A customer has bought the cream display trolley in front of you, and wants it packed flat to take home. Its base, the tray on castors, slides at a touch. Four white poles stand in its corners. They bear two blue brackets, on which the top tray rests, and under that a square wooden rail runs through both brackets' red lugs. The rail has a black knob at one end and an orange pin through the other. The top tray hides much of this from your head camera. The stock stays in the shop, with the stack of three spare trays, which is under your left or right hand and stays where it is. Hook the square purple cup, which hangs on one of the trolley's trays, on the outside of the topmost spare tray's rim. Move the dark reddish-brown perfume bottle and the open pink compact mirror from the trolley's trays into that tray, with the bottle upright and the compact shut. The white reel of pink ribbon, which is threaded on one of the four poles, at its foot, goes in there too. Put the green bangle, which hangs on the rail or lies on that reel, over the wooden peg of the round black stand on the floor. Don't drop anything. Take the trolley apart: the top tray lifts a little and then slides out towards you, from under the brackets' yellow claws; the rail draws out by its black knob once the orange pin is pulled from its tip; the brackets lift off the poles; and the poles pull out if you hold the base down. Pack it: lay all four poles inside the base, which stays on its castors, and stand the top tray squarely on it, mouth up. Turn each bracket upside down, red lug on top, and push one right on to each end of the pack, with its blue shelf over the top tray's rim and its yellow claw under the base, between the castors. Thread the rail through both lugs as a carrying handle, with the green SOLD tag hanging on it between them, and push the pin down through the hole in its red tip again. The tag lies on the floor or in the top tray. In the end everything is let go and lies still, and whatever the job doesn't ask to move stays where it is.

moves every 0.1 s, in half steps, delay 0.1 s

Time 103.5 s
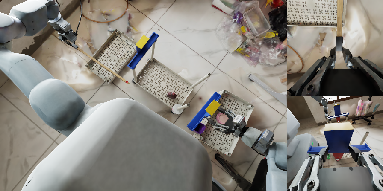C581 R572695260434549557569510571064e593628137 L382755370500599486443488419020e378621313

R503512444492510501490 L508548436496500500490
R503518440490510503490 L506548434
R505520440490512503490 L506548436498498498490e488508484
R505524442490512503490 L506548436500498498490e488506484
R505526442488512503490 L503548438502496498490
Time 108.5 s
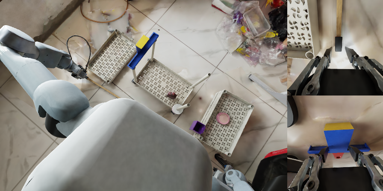C581 R587790153467589469569500428064e603636151 L385797332506600497448500415042e380634312

R503506504500500498523
R502504504500500500520
R501502506500502500507e507498509
R503500504
R505500505
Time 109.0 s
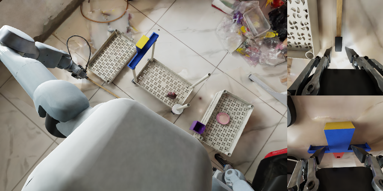C581 R587791152467589468569500428085e604636152 L385797332506600497448500415042e380634312

R505500505
R503500506
R503500506
R503500506
R503500506
R503500506
R503500504
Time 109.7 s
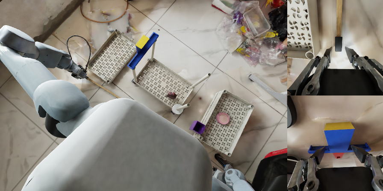C581 R587791153467589468569500427085e604636152 L385797332506600497448500415042e380634312

hold
hold
hold
R509468509 L498464502
R520434519 L496428502
R518430534508494499460 L513418510494500497540
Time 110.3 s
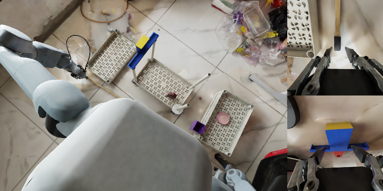C581 R589787154467589468568499427085e605633152 L384793332505600496447500415042e378631311

R502444549516488500460 L539428511487502490540
R481464560522482503470 L562440520484504484534
R474478567526476503489 L556446523482502484515
R471480573528476503500 L558450523484500484505
R473478571528478501500 L553450525488500486500
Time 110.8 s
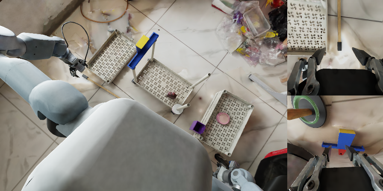C581 R588776167471593479578511438046e607620153 L394777333514597482445492417085e374622307

R477476570526476501500 L556450521488500486500
R475476570522476503500 L554450521488498486500
R479476574522476503500 L554450519490498487500
R483474576524476501500 L556450517492498487500
R483474573522478503500 L559448515492498487500
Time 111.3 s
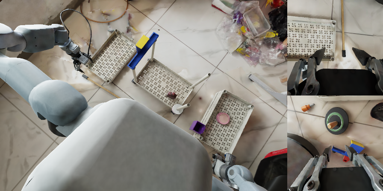C581 R584771184473596493589522460046e607615153 L407765336526592470445489417085e374622308

R483474573520478502500 L557448513492498485500
R487474575520476502500 L557448513494498485500
R487474575520476502500 L555448511493498487500
R489476575520478502500 L557448509493496487500
R487476575520478502500 L559448509493496487500
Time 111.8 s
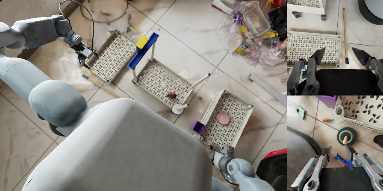C581 R580764201471596504594529484046e607614153 L421752338537586464445489417085e374621308

R489476577520476502500 L555448509493498487500
R489478577520476502500 L557448511495498487500
R491480577518478504500 L557450509495498487500
R489480575518478504500 L560448507496498485500
R495480578518478502500 L557448509495498487500
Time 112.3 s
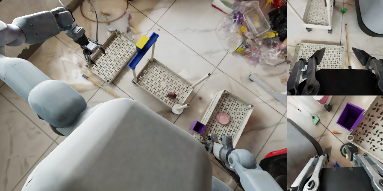C581 R577759219466593513594533509046e607618153 L435740340547579461446491417085e374620308

R495482576518476502500 L557448509495498487500
R495484578518476502500 L557448509495498487500
R495486576518478504500 L558450507495500487500
R495488576520478504500 L560448507496500485500
R497490578520478502500 L560448507496500485500e502512502
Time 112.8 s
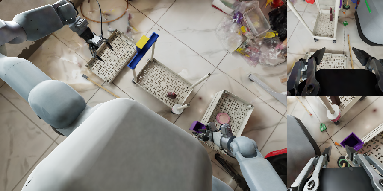C581 R574755237460590519588533534046e608627155 L449728342556572458446493416085e375621309

R495492578520478502500 L558450507495500487500e504514502
R492490580520478504500 L558450505493500487500
R493494576520478504500e495562526 L556450505493502487500
R493496578520476504500e494564530 L556450507495502487500
R489498575520476504500 L555448511496500485500
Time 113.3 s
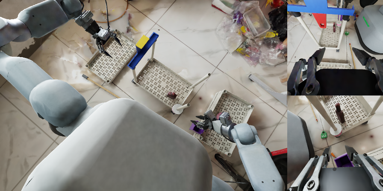C581 R571753256452584524577528557046e608640161 L463716343563563455445495417085e376623310

R487498575522476505500 L553448510496500485500
R485500573522476505500 L553448512495502487500
R481504570521476507500 L553446514493502487500
R475504570523474507500 L553446514493502487500
R474506565523474507500 L550448516493502487500
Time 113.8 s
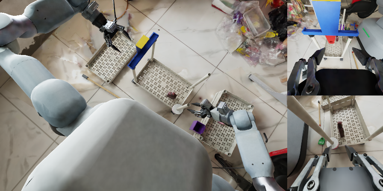C581 R566752274441576528560518578046e607654172 L476703346570552451444498417085e380625314

R485504539512486503500 L531466512497502492500
R484504530510486503500 L527470511497502494500
R476504531514482504500 L527466509495502493500
R469502537516482504500 L533462512497502492500
R486502518508490501500 L517478508
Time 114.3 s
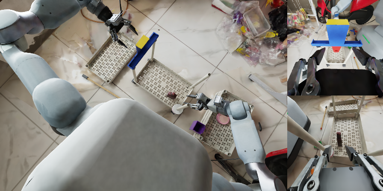C581 R559753284433569528545508589046e605662182 L485694348572545447442498419085e384628318

R488502513506492503500 L505490505
R483500510508492503500 L502494502
R480500512506492503500 L502496500
R485500508506492501500 L500496500
R487502508506494501500 L500496500
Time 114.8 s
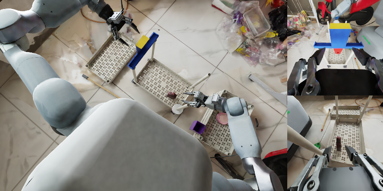C581 R555752288430566527538503592046e604665186 L486693349573544447442499419085e385628319

R487502508504494502500 L500496500e503488504
R487502508504494502500 L500496500e503486506
R489500509504494500500
R494502503
R496500502e492510499
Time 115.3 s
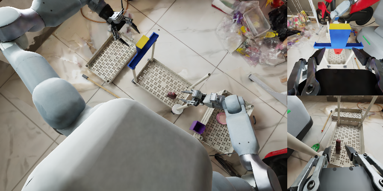C581 R552752290428564526534500594046e603667188 L486693349572544447441499419085e385626319

Re494508497
hold
hold
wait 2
R483516508500502500500 L511508489497500494500
R468532516500504500500 L523516479493502489500
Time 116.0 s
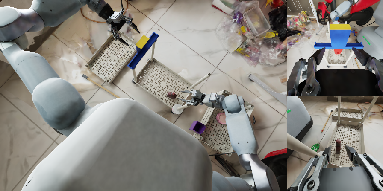C581 R551753290428564526533500594046e602668189 L487692349573543447442500419085e385626319

R458542515 L526528469495502493500
R461548509 L530526469
R471538507 L525518473
R479526504 L521514474
R490514501500500500460 L512512483498502502460
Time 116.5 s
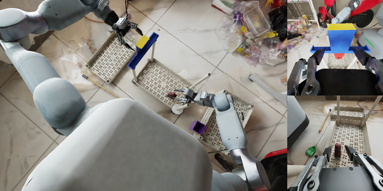C581 R543761294428564527535500594046e598674192 L493696344575538447442501419085e387628320

R494508499500500500460 L505508489498502502460
R498506498500500500465 L503506494498502502460
R498504498500500500483 L501506494500502502465
R498504498500500500482 L499506494500500502465
R498504498500500500482 L498506496500500502465
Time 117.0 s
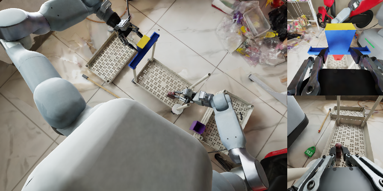C581 R542762294428564527535499594018e598674193 L495696343575538446441501419064e387629321

R498504498 L498506496
R498504498 L498506496
R498466498 L498482496
R500426498 L498458496
R514410502502504502490 L494440497
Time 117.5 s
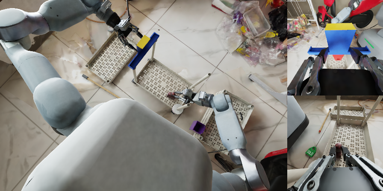C581 R542760293428565526535501594018e599673191 L494695342575539446442499419064e386628320

R529414508504508500490 L496432500
R552442502500512500490 L472450495492490503490
R563460500500514500490 L449466490485482506490
R569474496500516500490 L433492486484480512490
R569476494500518500490e505480462 L434510480484480514490
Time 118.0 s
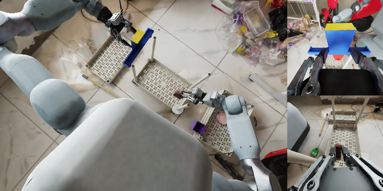C581 R553745293431564533544501590018e603665184 L486684342577539450449492414064e378622313

R567478492498518502490e502482464 L438524478482482516490
R570478490498518502490 L438532478482484516490
R572480489498516500490 L444538479484486516490
R574482487498516500490 L446542479486486518490
R572482489498516502490 L448544482486486518490
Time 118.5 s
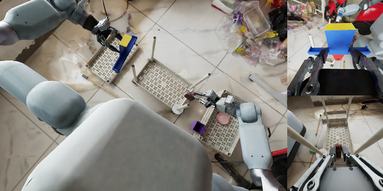C581 R569741290436564542557503582018e605660176 L471691337579544457465474410064e370617303

R572484489498516500490 L448546480486486518490
R572486487500516500490 L448550480486488518490
R572486487500516500490 L450550480486488518490
R574490485498516500490 L452552482488488519490
R574488487498516500490 L450554482488488519490
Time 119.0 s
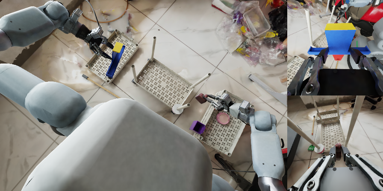C581 R587738286442565549568505573018e606654170 L458703333576552460481459411064e367614298

R572488487500516500490 L450554480488490519490
R572490487500516500490 L450554480489490521490
R574494485500516500490 L450556482489490521490
R574492487500516498490 L452552480490490519490
R574494487500518498490 L452554478490490519490
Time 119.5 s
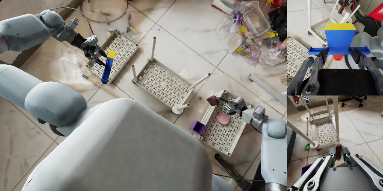C581 R604737283449565556577506563018e607650167 L446717329570560462497449414064e366612296

R576494487500518498490e495500489 L452554478489490521490
R574498487500518498490e495504491 L452556478491490521490
R574498489502518498490 L452554478491488521490
R574498487502518500490 L451554474491488521490
R576496487502520498490 L451552476491490521490
